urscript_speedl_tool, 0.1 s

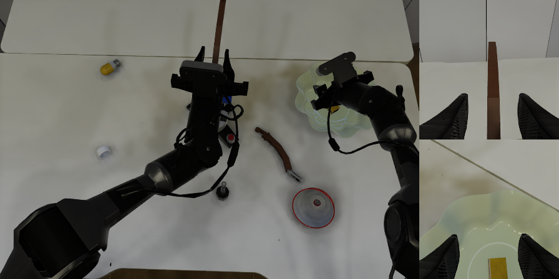R 284 752 452, -16 73 66, 88 -19 43, 47. L 9 593 422, 13 9 99, 99 0 -13, 39. Camera 863, 0 93 38, 100 0 0

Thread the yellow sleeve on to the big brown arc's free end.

speedl(in_tool([-0.065, 0.036, 0.004, 0.16, -0.15, 0.04]), a=5) # right
rq_move(133) # right
speedl(in_tool([0.000, 0.000, 0.000, 0.00, 0.00, 0.00]), a=5) # left
rq_move(158) # left
